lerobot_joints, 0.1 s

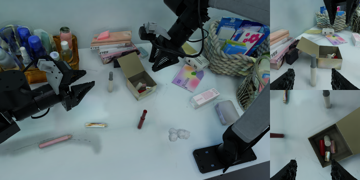R joints 18 99 85 -74 -30 -62, 278 -215 153, -13 49 -86, 97 -11 -21, 44. L joints -54 110 38 68 10 1, 262 -8 133, 43 -90 -7, -90 -43 0, 47. Camera -86 -8 574, 53 -24 -81, -23 -96 13
{"right_j1.pos": 18.2, "right_j2.pos": 99.0, "right_j3.pos": 84.9, "right_j4.pos": -73.7, "right_j5.pos": -30.1, "right_j6.pos": -61.9, "right_grip.pos": 47, "left_j1.pos": -53.6, "left_j2.pos": 110.2, "left_j3.pos": 38.1, "left_j4.pos": 68.1, "left_j5.pos": 10.4, "left_j6.pos": 1.3, "left_grip.pos": 50}

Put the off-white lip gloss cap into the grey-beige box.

{"done": true}
